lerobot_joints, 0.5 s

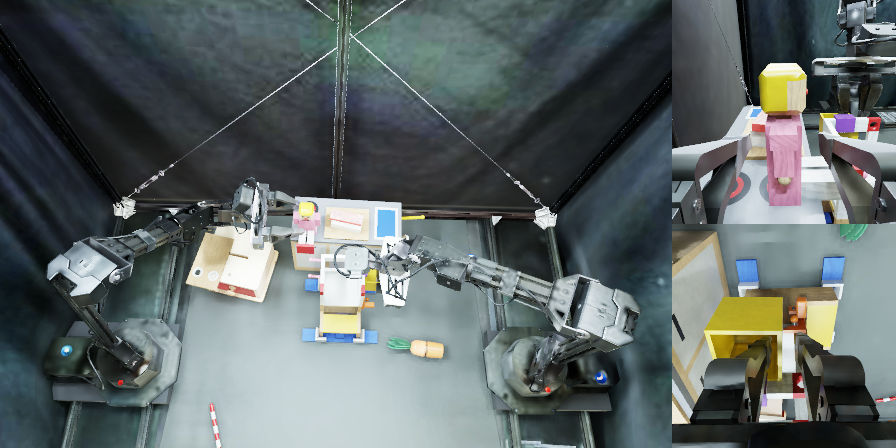R joints -27 -1 13 7 63 -26, 154 -101 185, 1 25 -97, -100 4 0, 19. L joints 59 9 30 -109 67 134, 285 79 250, -3 -100 0, -100 3 -2, 52. Camera -214 14 1245, 44 -1 -90, 2 -100 2
{"right_j1.pos": -26.6, "right_j2.pos": -0.9, "right_j3.pos": 13.0, "right_j4.pos": 6.8, "right_j5.pos": 63.5, "right_j6.pos": -25.6, "right_grip.pos": 30, "left_j1.pos": 59.0, "left_j2.pos": 8.8, "left_j3.pos": 30.0, "left_j4.pos": -109.5, "left_j5.pos": 66.6, "left_j6.pos": 134.1, "left_grip.pos": 81}

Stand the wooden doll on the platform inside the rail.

{"right_j1.pos": -26.5, "right_j2.pos": -1.3, "right_j3.pos": 13.3, "right_j4.pos": 7.1, "right_j5.pos": 63.5, "right_j6.pos": -25.2, "right_grip.pos": 30, "left_j1.pos": 59.0, "left_j2.pos": 9.4, "left_j3.pos": 30.6, "left_j4.pos": -108.9, "left_j5.pos": 67.0, "left_j6.pos": 133.3, "left_grip.pos": 81}
